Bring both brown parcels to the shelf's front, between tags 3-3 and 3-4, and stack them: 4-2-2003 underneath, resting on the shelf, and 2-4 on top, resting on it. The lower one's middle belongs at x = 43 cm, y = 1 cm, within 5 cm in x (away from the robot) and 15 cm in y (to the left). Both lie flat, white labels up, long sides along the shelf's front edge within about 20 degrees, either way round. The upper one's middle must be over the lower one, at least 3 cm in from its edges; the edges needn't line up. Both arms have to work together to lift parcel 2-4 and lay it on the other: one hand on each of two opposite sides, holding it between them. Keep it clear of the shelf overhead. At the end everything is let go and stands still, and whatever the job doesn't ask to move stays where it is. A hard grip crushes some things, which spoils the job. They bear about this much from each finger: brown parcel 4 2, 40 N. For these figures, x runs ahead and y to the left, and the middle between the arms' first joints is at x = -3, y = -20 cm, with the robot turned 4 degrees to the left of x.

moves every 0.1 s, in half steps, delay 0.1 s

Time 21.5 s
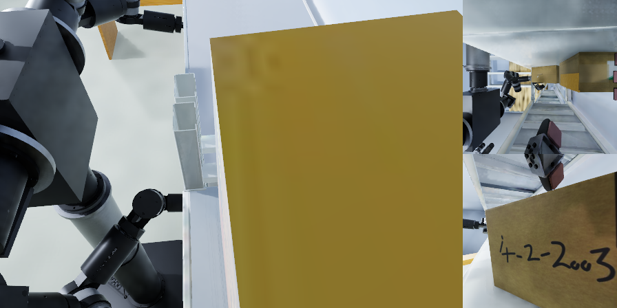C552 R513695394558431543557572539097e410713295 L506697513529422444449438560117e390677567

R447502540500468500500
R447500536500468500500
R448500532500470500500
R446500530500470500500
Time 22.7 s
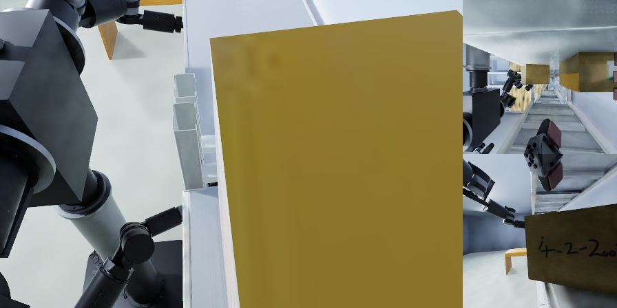C552 R483693393535428560539569561112e408716268 L506697513529422444449438560117e390677567

R429508421496518498500e363500463
R420508430494518497500e352490474
R406512458491508493500
R397516487489500489500
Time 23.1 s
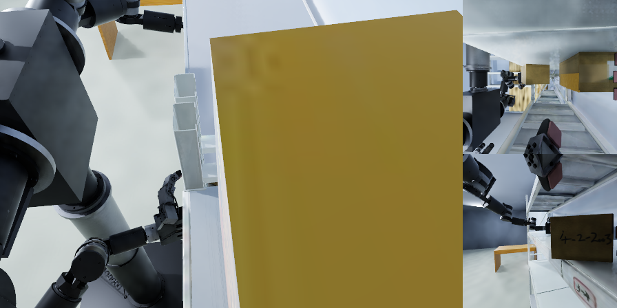C552 R470694378540429557547570554114e384716260 L506697513529422444449438560117e390677567

R417516502491498489500
R440514509493496489500
R471508507495496493500e472492501
R492504503e481494504
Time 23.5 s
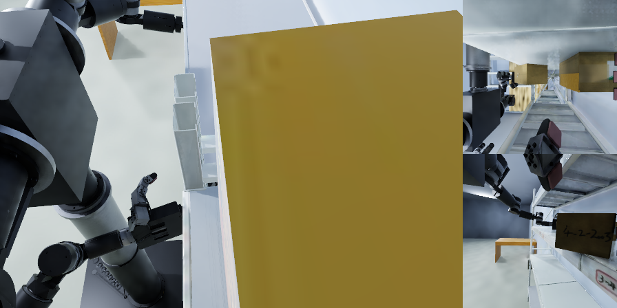C552 R452697377533429563553568550115e370713256 L506697513529422444449438560117e390677567

hold
hold
hold
R483502506498504500500
R469502510496506500500
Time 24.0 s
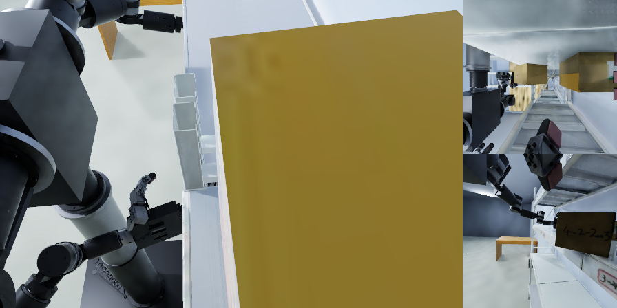C552 R451697377533430563554569549115e367712257 L506697513529422444449438560117e390677567

R461502523494506497500
R461502536494506497500
R511498540502498502500
R560496536509490505500
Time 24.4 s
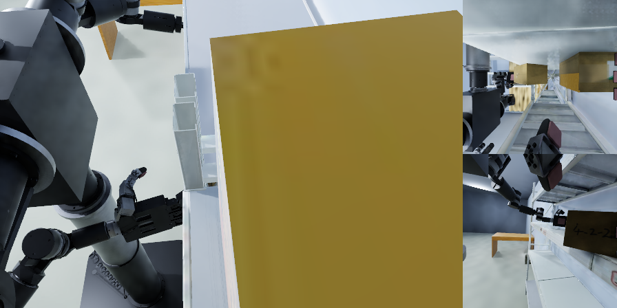C552 R446698383534431564556570545115e362711263 L506697513529422444449438560117e390677567

R579492532514488504500
R580492536514486504500
R575494543511486505500
R571492547511488505500e584512536
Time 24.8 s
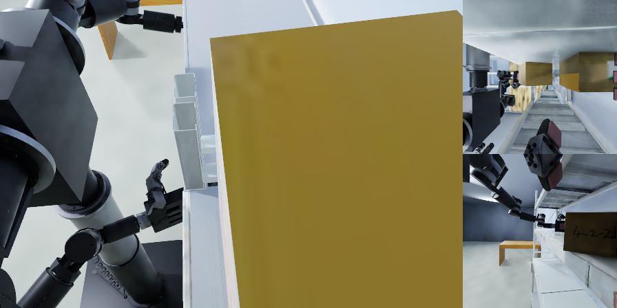C552 R459697390531428562549568555114e376715268 L506697513529422444449438560117e390677567

R561494558510492503500e568506551
R554496567506496503500
R534496554
R520496537
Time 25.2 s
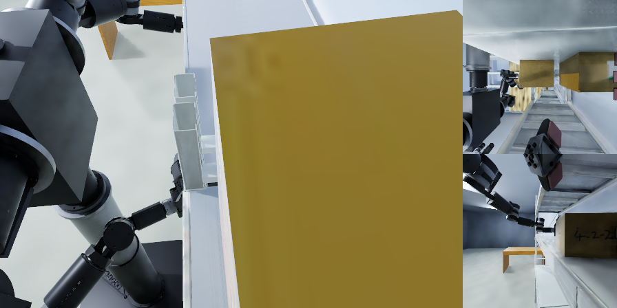C552 R473696403530425559543565562114e392717279 L506697513529422444449438560117e390677567

R531498524498504500500
R546498516496510500500
R574496519496510501500
R594494526496506503500
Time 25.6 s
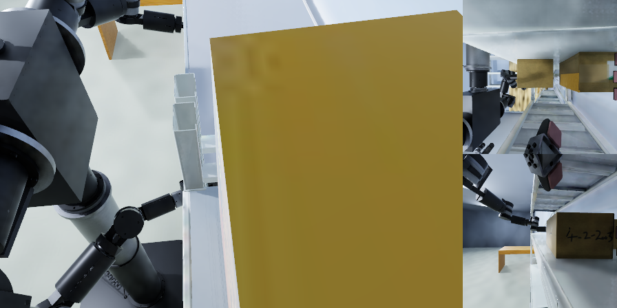C552 R482696408533426559546567559115e398715288 L506697513529422444449438560117e390677567

R593492544500500502500
R585492561502496502500
R565492562502496502500
R548492556502496502500
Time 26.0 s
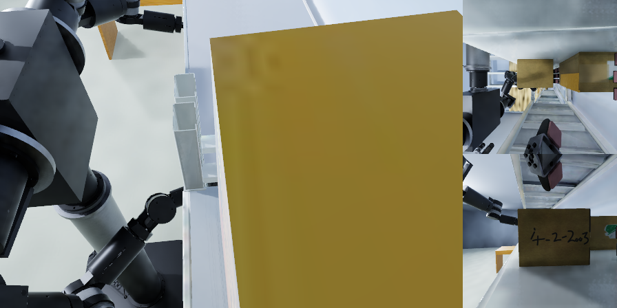C552 R500696418534427559544568558114e413711297 L506697513529422444449438560117e390677567

R531496544502494502500
R520496531
R510498515
R501498504
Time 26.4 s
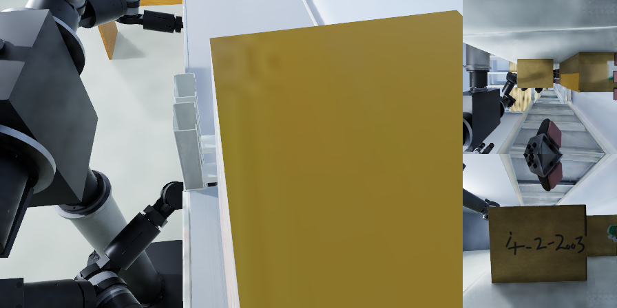C552 R507695426534427559541568560114e421707305 L506697513529422444449438560117e390677567

hold
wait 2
R499500510 L502500486
R500500520 L505502474
R500500520 L503500474
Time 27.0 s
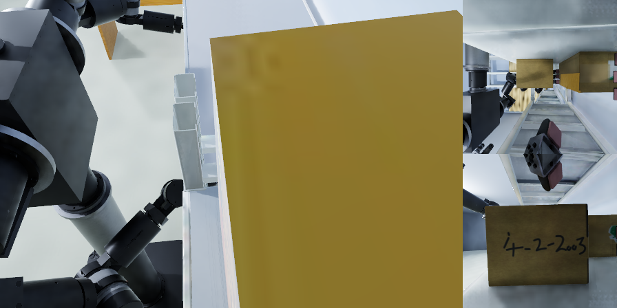C552 R507695428534427559541568560114e421706306 L507697511529422444449438560117e390677566

R498500516 L502500480
R498500516 L502500482e494522485
R500500518 L500500482e492524483
R498500514 L498502486
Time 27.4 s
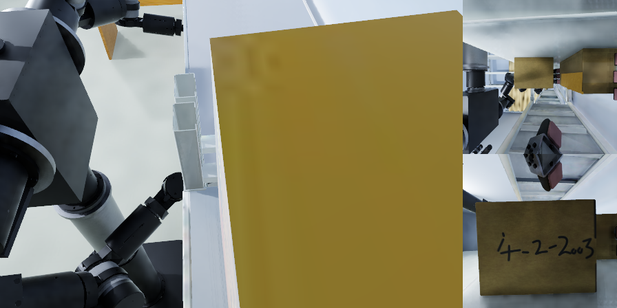C552 R507695431534427559541568561114e421704310 L508696507529422444449438560117e389679565

R499498510 L499502490
R500498504 L500500496
hold
hold
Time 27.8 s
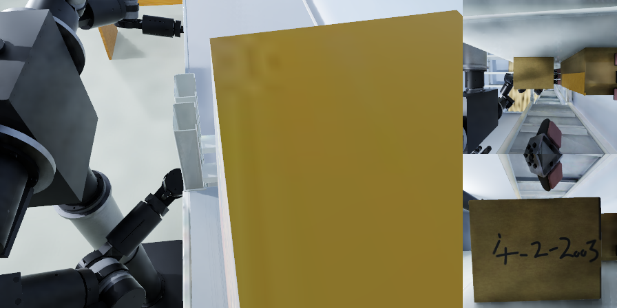C552 R507695433534427559541568560115e422703311 L508696506529422444449438560117e389680564

hold
R500486502 L500486498
R500470502500498498500 L500470498500502500500
R498438500502498496500 L498440502499504496500
R499416496502498496500 L500416504499504494500e494478517
R499410494504496497500 L500410504499504496500e494476517
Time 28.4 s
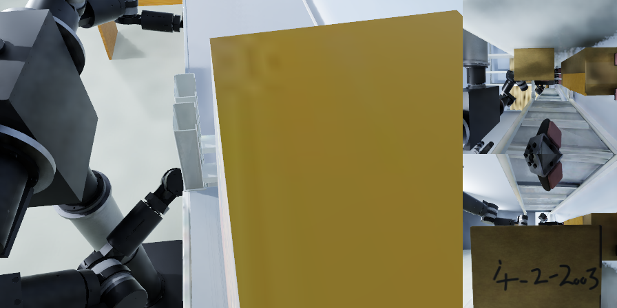C552 R506685433532426560542567561114e424703310 L507687506527421445449440562117e388676567

R499410494504496497500 L498412504499504496500
R495430493e540492487 L494432501
R491450491e532494484 L488452497500502498500
R485474490 L485474494500504498500
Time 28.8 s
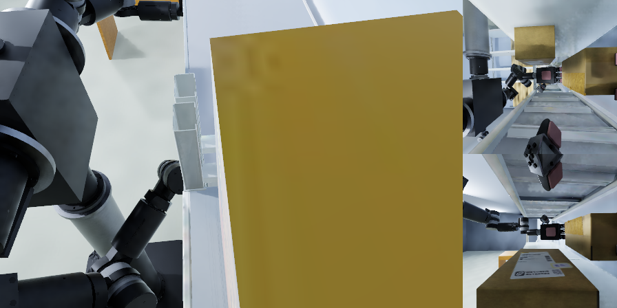C552 R505669432529425559542566563114e430702308 L507671506524420445450441564117e387671571

R483488488500498500500 L485488494
R491496493 L490496497e493510495
Le497510494
hold
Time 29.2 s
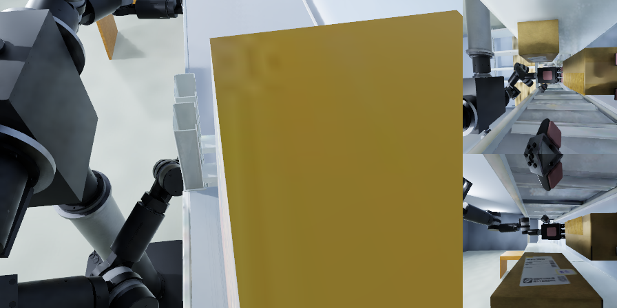C552 R503667430529425559541566563114e432702305 L504668505523420445450442564117e385670571

hold
hold
R483500488500498500500 L483498494500504500500
R465500476500496500500 L465498488500508500500
R443502459500492500500 L442500479500510500500
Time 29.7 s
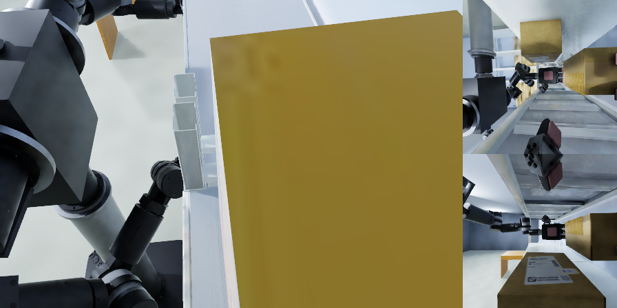C552 R500666428528425560541566564114e431704303 L501668504521420444452442565117e383671572

R426502447500490500500 L425500471500514500500
R423502440500492500500 L417502468500516500500
R421502440500492500500 L419502470500514500500
R420502442500490500500 L419502470500514502500
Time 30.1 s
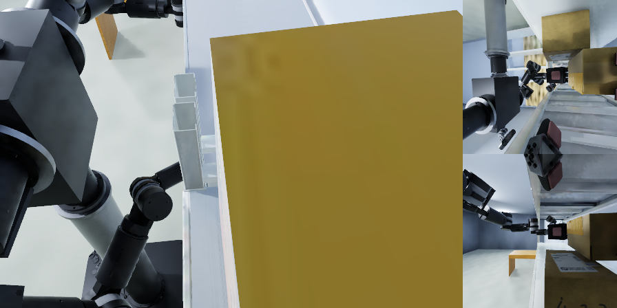C552 R485666417524425561537565566115e426710290 L486668498515420442458442570117e375669573

R422504442500490500500 L419502468500514502500
R437506452500492500500 L437504474500512500500
R454508464 L452508482500510500500
R469512476500496500500 L467510488
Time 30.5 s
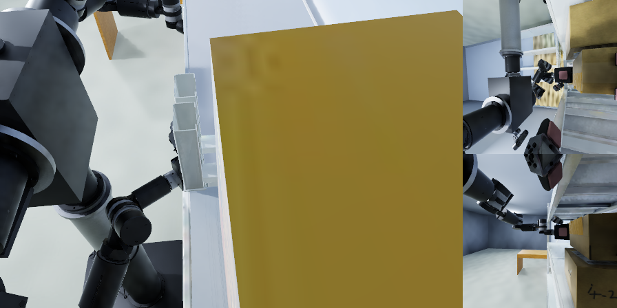C552 R471667407520425563532565568115e421714278 L472669492510420441465442573117e368667575

R478514483 L477512491500504500500
R489514491 L489514495
R496514498 L498514498
R500510500 L500508500
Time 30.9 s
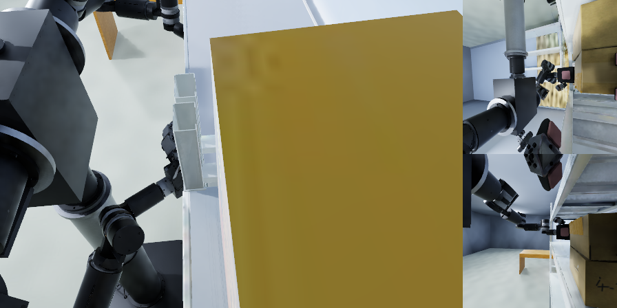C552 R466670403519425563531565569115e418715273 L467671490508420441467442574117e366668574

hold
hold
hold
R501500492 L499500512
R500500482 L497500526
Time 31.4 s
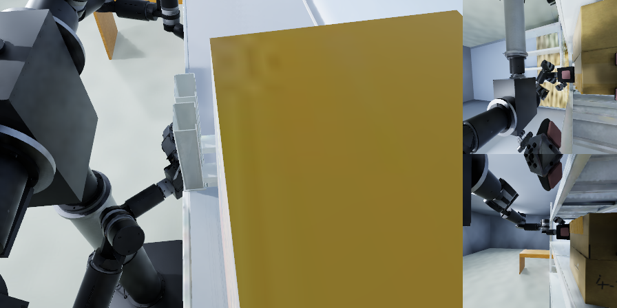C552 R466670403519425563531565569115e417715271 L466672491508420441467442574117e365668574

R495500457 L483500558
R489500438 L467500587
R484502446 L463500574
R481502459e462504463 L461500552
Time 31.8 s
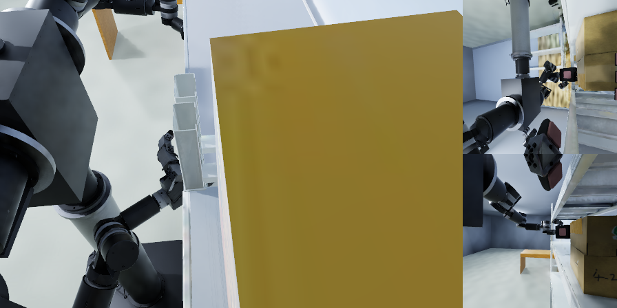C552 R464670394519424563531565569114e416715263 L461672504508420441468442574117e361665575

R483502472e460504479 L468502534
R486502480 L477502525
R493500489 L488500513
L498500504
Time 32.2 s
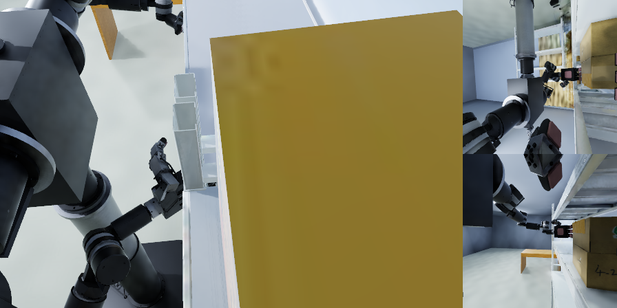C552 R461670388519425563531565569114e410716258 L455672510508420441468442574117e355661576

hold
hold
hold
hold
